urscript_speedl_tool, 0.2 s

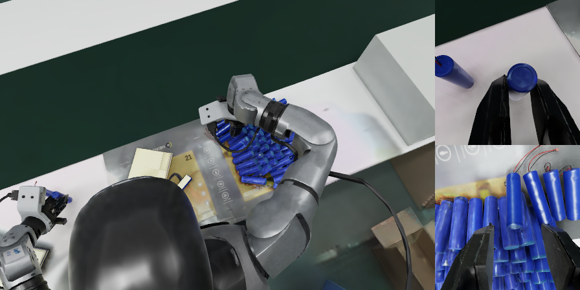R 27 677 318, -10 99 -3, -20 1 98, 39. L -413 709 138, 5 68 74, 100 -2 -5, 18. Camera 764, -2 93 37, 100 2 0

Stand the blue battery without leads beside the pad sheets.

speedl(in_tool([0.002, -0.003, 0.000, 0.00, 0.00, 0.00]), a=5) # right
rq_move(126) # right
speedl(in_tool([-0.003, 0.001, 0.005, 0.00, 0.00, 0.00]), a=5) # left
rq_move(255) # left
